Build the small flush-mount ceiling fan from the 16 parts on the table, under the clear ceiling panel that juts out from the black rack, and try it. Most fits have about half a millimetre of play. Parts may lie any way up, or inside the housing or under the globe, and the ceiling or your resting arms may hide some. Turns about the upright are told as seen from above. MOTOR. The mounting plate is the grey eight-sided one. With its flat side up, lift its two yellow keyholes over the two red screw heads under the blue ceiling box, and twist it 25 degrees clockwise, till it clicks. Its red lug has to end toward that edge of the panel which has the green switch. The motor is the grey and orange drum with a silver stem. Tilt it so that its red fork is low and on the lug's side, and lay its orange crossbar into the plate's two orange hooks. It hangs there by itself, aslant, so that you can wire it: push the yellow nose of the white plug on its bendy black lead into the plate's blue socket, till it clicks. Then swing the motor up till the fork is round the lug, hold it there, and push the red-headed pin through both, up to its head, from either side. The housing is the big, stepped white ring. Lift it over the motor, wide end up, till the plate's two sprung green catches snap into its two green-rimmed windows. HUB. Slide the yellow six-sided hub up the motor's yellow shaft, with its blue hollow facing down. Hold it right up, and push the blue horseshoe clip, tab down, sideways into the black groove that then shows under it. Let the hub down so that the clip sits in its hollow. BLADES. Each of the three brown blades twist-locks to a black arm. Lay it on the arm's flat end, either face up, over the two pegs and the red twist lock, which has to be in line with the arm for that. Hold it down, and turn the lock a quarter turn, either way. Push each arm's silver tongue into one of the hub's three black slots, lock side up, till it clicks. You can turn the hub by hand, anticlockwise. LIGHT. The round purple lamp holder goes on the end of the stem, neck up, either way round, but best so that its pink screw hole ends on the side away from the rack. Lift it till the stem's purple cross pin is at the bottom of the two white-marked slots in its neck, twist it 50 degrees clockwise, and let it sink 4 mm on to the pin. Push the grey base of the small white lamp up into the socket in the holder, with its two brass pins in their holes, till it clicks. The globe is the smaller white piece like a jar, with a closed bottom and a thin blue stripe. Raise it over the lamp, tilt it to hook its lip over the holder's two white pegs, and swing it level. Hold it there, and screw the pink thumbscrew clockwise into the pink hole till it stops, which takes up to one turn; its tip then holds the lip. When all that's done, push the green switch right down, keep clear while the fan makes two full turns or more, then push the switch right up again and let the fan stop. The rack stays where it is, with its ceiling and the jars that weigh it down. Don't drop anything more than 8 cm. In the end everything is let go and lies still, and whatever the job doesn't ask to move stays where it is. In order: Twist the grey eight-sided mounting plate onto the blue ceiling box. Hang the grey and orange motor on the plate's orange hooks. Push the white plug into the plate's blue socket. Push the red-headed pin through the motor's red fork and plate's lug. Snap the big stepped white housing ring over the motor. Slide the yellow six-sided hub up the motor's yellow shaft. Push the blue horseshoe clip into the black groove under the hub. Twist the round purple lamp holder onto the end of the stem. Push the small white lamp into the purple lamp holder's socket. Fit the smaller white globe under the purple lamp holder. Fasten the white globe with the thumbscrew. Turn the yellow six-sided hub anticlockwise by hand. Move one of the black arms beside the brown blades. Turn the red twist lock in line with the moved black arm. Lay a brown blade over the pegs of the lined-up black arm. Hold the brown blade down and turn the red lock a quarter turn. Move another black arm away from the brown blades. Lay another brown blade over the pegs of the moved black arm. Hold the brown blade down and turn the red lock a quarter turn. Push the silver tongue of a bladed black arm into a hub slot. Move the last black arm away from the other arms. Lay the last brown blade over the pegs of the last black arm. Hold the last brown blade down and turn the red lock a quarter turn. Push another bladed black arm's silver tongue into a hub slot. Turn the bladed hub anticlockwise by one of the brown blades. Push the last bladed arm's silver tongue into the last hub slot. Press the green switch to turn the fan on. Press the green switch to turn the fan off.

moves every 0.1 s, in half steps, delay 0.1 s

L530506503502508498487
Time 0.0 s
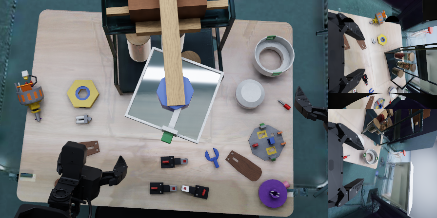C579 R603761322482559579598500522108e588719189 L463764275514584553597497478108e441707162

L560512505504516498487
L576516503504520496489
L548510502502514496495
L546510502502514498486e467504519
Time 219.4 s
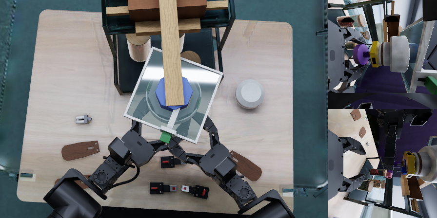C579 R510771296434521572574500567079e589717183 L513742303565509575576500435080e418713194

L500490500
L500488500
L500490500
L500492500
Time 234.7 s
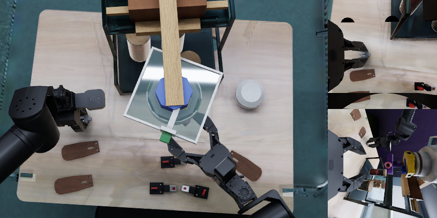C579 R510771296434521572574500567079e589717183 L443799302508600502507501400025e402696235

L498500500500500502488
hold
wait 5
L502474498
L502448500
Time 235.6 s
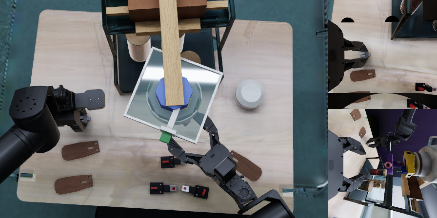C579 R510771296434521572574500567079e589717183 L443798301507600502507501400025e402696235

L512442501506496490490
L526450501509492482490
L534462493513490473490
L542466492515488469490
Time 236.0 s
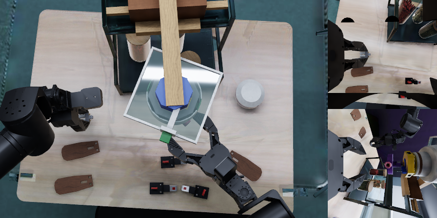C579 R510771296434521572574500567079e589717183 L448788301517598506511504401025e397692231

L542470488515488469490
L546470490515488467490
L542470488515488467490
L540470490515486469490
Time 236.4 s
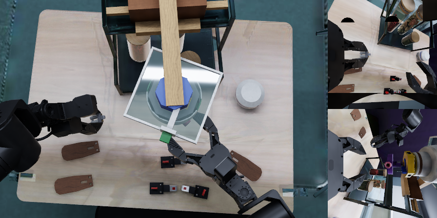C579 R510771296434521572574500567079e589717183 L458782299538591519522511403025e393688222

L542470488513486469490
L544472488513488469490
L542472488515488469490
L542472488515488467490
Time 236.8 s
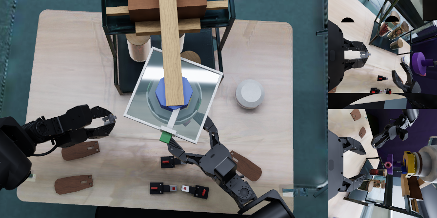C579 R510771296434521572574500567079e589717183 L467776298555577532533515407025e390687214

L541474486513486467490
L540476488513486467490
L542474488513486467490
L540474490513486467490
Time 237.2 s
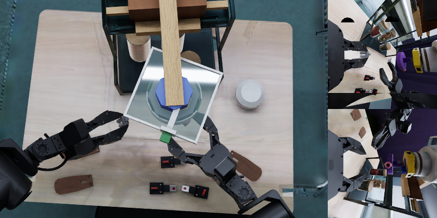C579 R510771296434521572574500567079e589717183 L477769295568558544545515412025e392690206

L542474490513486467490
L540476490513486469490
L542476488513486469490
L542476490515486467490
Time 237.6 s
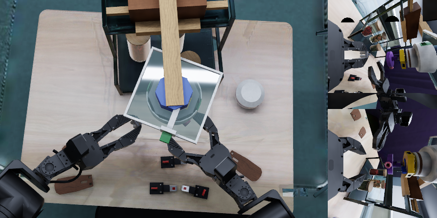C579 R510771296434521572574500567079e589717183 L487763293575536556556511418025e400698197

L544476488513486467490
L544478490513486467490
L542476496513486469490
L542480498511488473490
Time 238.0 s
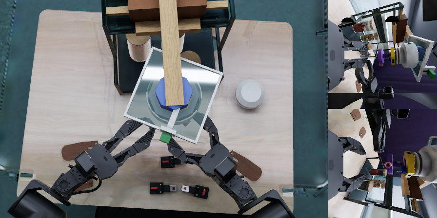C579 R510771296434521572574500567079e589717183 L496756291575512565565505424025e412708192

L541486512507492482490
L535494522504496490490
L525496523504496496490
L519498519
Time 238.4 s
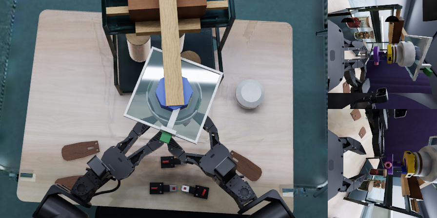C579 R510771296434521572574500567079e589717183 L504754293572501569569501428025e422715191

L515500515
L511500516
L509502514
L507502512
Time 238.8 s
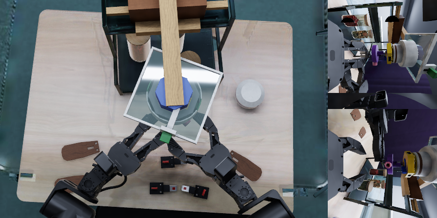C579 R510771296434521572574500567079e589717183 L508753296572500569569501428025e425716193

L506502510
L506504508
L506504510
L504502510
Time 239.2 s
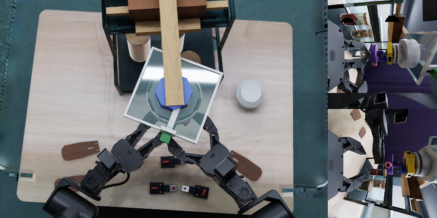C579 R510771296434521572574500567079e589717183 L509753298572500569569501428025e426717194

L502502506
hold
hold
hold
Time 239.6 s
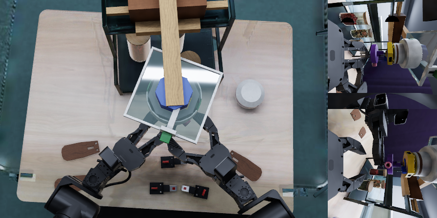C579 R510771296434521572574500567079e589717183 L510754299572500570570501428025e427718195

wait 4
L500494502502498496490
L500488504504496494490
L500492504
L498498502
hold
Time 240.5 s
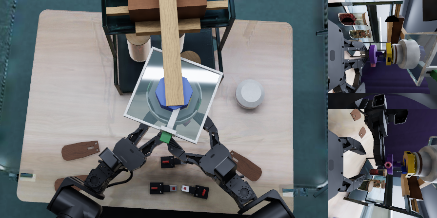C579 R510771296434521572574500567079e589717183 L510752299571497571571500429025e428718195

hold
L498496500
L498492500
L498488500
L496492500
L496492500
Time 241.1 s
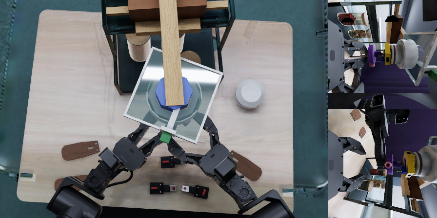C579 R510771296434521572574500567079e589717183 L510751299571497571571500429025e428718194

L498492500
L498488500
L498490500
L496490500
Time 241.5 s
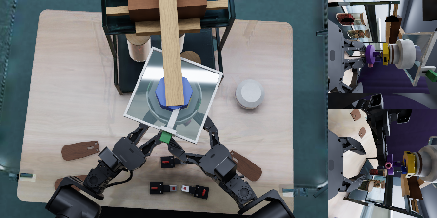C579 R510771296434521572574500567079e589717183 L510749299570497571571500429025e427717194

L498490500
L498488500
L498490500
L496488500
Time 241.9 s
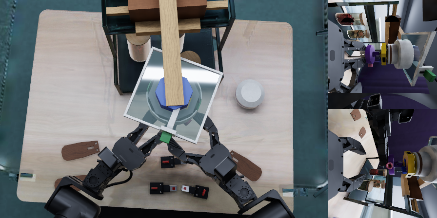C579 R510771296434521572574500567079e589717183 L510748299570497571571500429025e426717193

L498484502
L498484502
L498484500
L498486502
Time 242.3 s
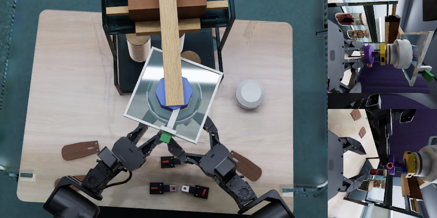C579 R510771296434521572574500567079e589717183 L510747299571498571571500429025e425716193

L498488504
L498488504
L498488504
L498488504
L498488504
L498488502
L500488502
L500500500500500500490
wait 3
L500504500
L500508500
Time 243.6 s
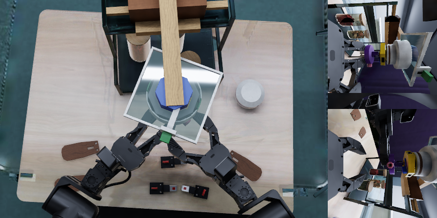C579 R510771296434521572574500567079e589717183 L509747299571498571571500429025e424716192

L500510500
L500514500
L502512498
L502510498
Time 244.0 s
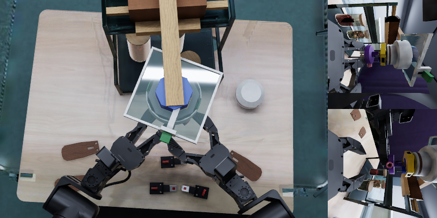C579 R510771296434521572574500567079e589717183 L509747299570497571571500430025e425717193

L502510496
L502512496
L502512496
L502510496
L502510496
L502512496
L502512496
L502510496
L502510496
L502512496
L502512496
L502510496
L502510496
L502512496
L502512496
L502510496
L502510496
L502512496
L502512496
L502510496
L502510496
L502512496
L502512496
L502514496
L502516496
L502516496
L504514496
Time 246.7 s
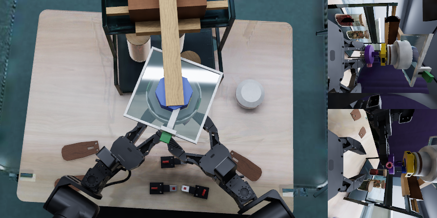C579 R510771296434521572574500567079e589717183 L509747300570496571571500430025e426717193

L504512496
L502512496
L502512496
L502512496
L502512496
L502512496
L502510496
L502510496
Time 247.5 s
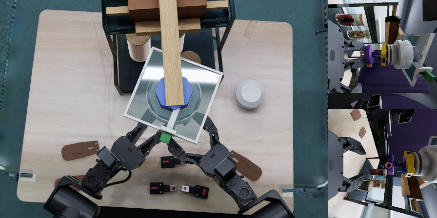C579 R510771296434521572574500567079e589717183 L509748299570497571571500430025e426717193

L500508498
L500506498
L500506498
L500506498
L500506500
L500506498
L500504500
hold
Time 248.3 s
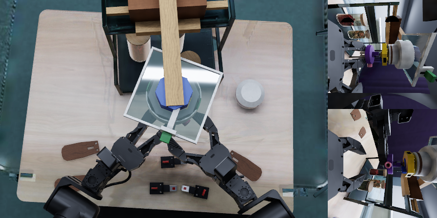C579 R510771296434521572574500567079e589717183 L509749299570498571571500430025e426717193

hold
hold
hold
L500502500
L500504500
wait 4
